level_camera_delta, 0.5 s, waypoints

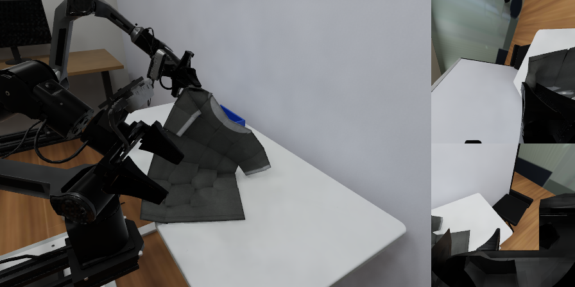R -74 251 349, 80 58 -14, -12 -8 -99, 100. L -60 269 786, 59 27 -76, -37 93 4, 12. Camera 602, 0 50 87, 100 0 0

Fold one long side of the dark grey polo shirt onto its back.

R499501500500499500500 L470560540506503503488
